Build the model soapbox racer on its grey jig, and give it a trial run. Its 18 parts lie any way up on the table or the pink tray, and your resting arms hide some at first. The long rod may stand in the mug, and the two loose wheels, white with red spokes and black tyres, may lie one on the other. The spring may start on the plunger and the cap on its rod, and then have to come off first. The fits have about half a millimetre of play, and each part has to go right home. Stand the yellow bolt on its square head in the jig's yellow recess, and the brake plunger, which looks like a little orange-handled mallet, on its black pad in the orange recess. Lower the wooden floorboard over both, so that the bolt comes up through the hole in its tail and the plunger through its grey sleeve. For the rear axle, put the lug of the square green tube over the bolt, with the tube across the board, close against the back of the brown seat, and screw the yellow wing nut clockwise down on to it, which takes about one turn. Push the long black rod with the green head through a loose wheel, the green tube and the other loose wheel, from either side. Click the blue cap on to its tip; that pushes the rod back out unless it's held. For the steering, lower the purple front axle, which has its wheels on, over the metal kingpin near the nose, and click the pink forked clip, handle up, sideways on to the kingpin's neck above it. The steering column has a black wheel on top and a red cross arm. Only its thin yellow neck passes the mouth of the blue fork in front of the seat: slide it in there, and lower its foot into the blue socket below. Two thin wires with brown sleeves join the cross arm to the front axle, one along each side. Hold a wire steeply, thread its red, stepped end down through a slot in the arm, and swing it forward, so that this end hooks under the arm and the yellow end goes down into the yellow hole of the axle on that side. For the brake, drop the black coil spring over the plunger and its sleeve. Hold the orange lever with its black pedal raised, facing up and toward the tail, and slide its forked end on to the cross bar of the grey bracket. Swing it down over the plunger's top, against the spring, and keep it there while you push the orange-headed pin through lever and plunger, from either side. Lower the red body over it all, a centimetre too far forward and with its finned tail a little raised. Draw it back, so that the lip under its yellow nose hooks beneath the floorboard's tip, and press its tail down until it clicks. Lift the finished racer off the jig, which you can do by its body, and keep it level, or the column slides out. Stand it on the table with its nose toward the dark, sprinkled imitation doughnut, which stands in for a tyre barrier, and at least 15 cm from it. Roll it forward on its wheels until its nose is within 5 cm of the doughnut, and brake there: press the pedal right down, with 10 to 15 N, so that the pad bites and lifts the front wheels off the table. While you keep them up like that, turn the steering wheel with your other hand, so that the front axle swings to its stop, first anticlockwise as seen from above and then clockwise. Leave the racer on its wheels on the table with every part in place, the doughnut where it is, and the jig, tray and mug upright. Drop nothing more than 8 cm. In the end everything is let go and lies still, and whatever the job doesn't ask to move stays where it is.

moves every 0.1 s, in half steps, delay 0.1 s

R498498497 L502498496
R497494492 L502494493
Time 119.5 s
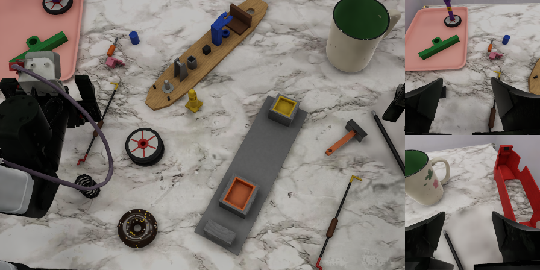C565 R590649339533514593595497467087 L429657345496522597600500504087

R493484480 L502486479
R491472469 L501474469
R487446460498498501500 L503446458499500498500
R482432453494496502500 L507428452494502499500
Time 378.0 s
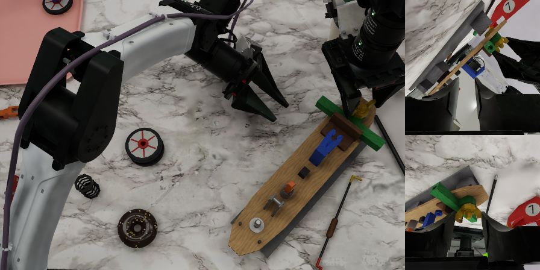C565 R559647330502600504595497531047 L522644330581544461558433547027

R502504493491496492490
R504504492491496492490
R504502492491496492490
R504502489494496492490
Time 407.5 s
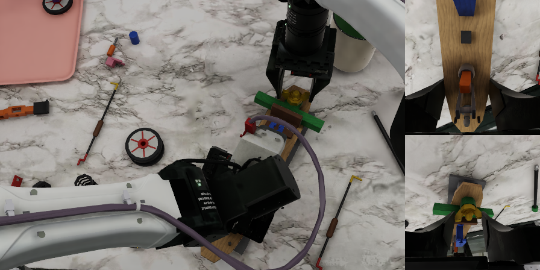C565 R533651339513599500597488477048 L503660288528586544590493457078

L516502495506516501500
L519500496506520501500
L518498497506520501500
L516498498506518501500
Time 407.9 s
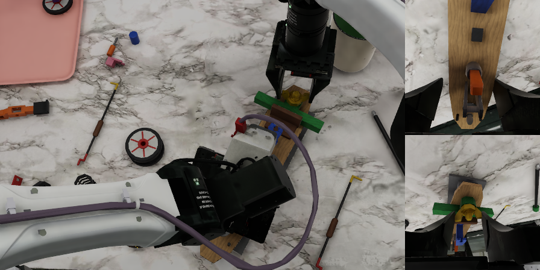C565 R533651338512599500597488477048 L502661288526586544592493461087

L514500499504516502500
L513500498503514500500
R497500502502500499521 L513500498502510499500
R497500502502500499521 L513500498500506497500
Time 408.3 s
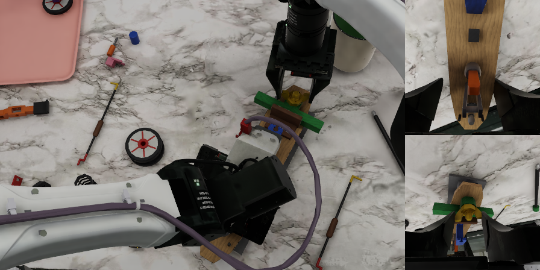C565 R533651338512599500597488477048 L501661288526586545589496455087

R498500504502500499520 L513500498
R506494495 L513498498
R512484489 L513496498498500494500
R510484487 L513494498498500494500
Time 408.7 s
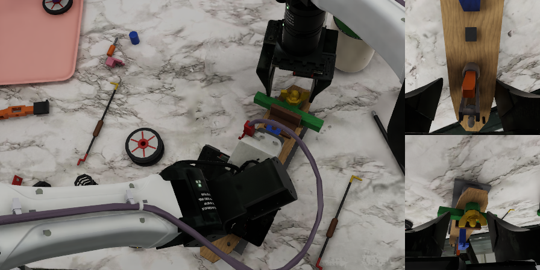C565 R532653341510599501597491476067 L501661288526586544588498453087

R510484487 L513494498498500494500
R510486490 L513494498498498494500
R510486490 L510496497498498494500
R511486492 L509496498
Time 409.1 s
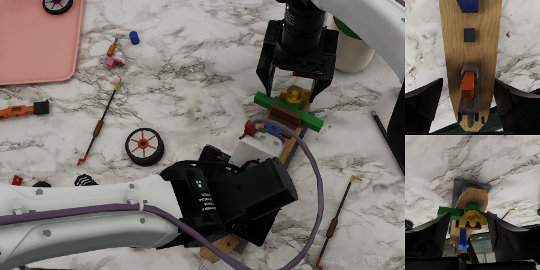C565 R532653340510599501597490476067 L502661288527586544588497453087

R510486490 L507496500
R508486491 L504496499
R507488492 L504496499
R502490496 L503496500
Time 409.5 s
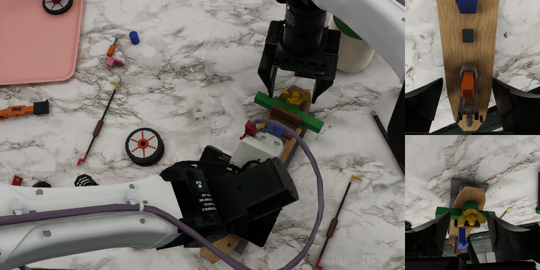C565 R533653340512599500596488475067 L502661288528586544588495453087

R499490498 L503496500
R497492502 L501496502
R493494508505498506500 L501496502
R489496516508498507500 L501496502
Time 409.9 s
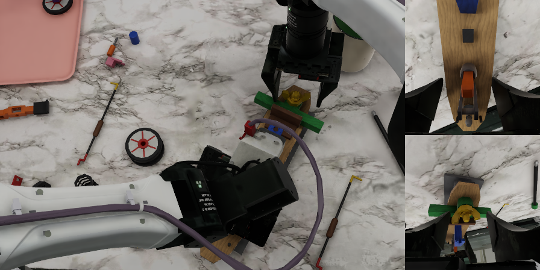C565 R534652337515599497596485476067 L502661288528586544589495454087

R488496517509498508500 L501496502
R488498514508500507500 L501496502
R491500514506500505500
R493502510505500504500 L501496502
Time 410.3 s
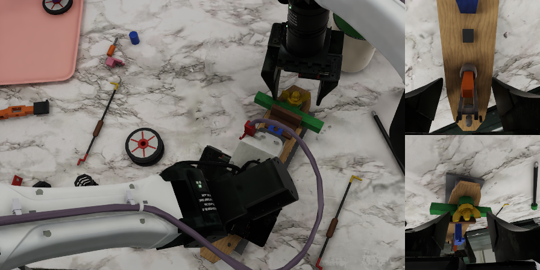C565 R534651338513599498596487477067 L502661288528586544589495454087

R495504506 L501496502
R497504502
hold
hold
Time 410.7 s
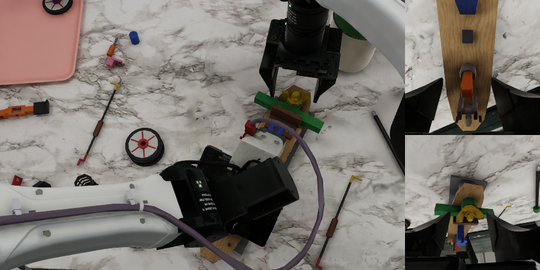C565 R533651339512599501597489477067 L503661288528585544589495454087

R502502496
R502502496
R502502496
R502502496
R502502496
R502502496
R502502496
R503496498 L500498500
R502490496 L500494500
R502472499 L500484500
R500456500 L500474500
R500434507504500502500 L499454498
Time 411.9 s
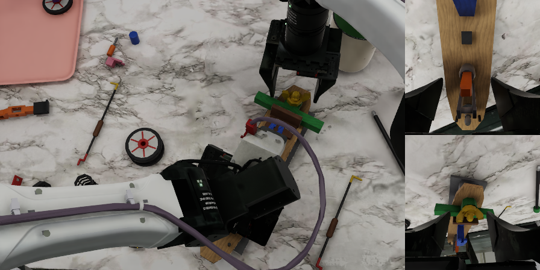C565 R533650339512599500597489477067 L503660288528585544589495454087

R500424513508500504500 L496436498
R521436502512494506500 L495416496
R541444491518486507500 L491406494
R578460471526476511500 L482402499498504507500
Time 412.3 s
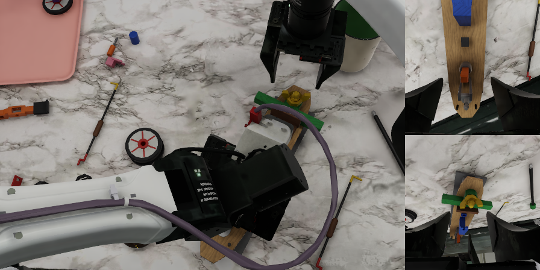C565 R533642340510599505597491478067 L505650289530584545588493454087

R606470468536468515500 L470402503497508512500
R624484469546458521500 L450416513494526519500
R629490478554452522500 L433432521493542528500
R625498486557446522488 L409464536489566538500
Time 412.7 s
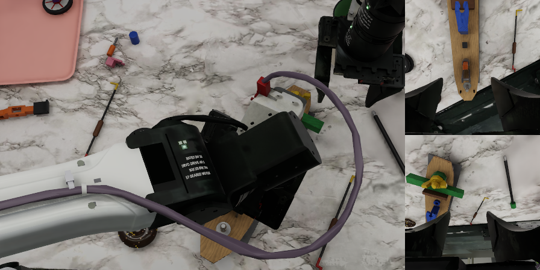C565 R552637327503599516599499488067 L504634291532584543586494449087

R622502488557442519488 L400484543487586545500
R602522498552444516472 L395502547483602550500
R584542502547446512480 L394510545481612552500
R549572515534454509467 L400514543479618551500
